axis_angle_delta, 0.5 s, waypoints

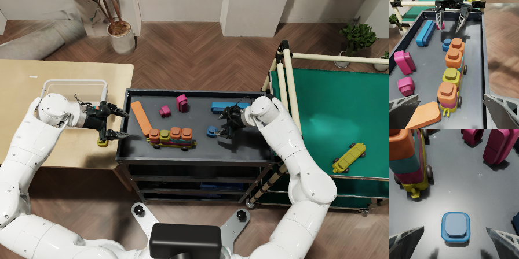R 557 -112 161, 14 61 -78, 98 -21 1, 64. L 470 243 298, 16 -77 -62, -98 -17 -4, 67. Camera 8 -3 1199, 45 0 -89, 4 -100 3

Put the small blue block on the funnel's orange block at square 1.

right position: 0.7 2.2 -6.5; rotation: -0.23 0.88 0.41 0.1; gripper: 6.4
left position: 0.0 0.0 0.0; gripper: 6.8
